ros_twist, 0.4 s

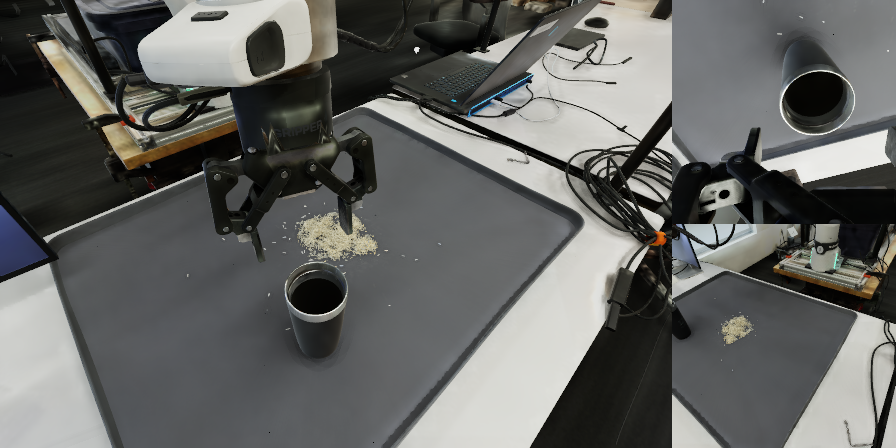R 739 -232 209, 18 -5 -98, 30 95 0, 88. Camera 921 -353 463, -52 46 -72, 65 76 2

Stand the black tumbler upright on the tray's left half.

twist: {linear: {x: 0.015, y: 0.003, z: -0.129}, angular: {x: -0.01, y: 0.00, z: 0.00}}
gripper: {position: 0.088}
